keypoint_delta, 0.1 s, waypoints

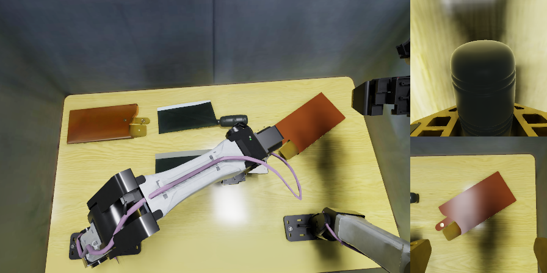R 353 398 202, -3 89 46, 100 -1 8, 88. L 68 653 91, -4 100 -2, 9 -2 -100, 32. Camera 697, 0 96 28, 100 0 0

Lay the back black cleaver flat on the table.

R500500500496501500505500502 L505516496494500534500498471
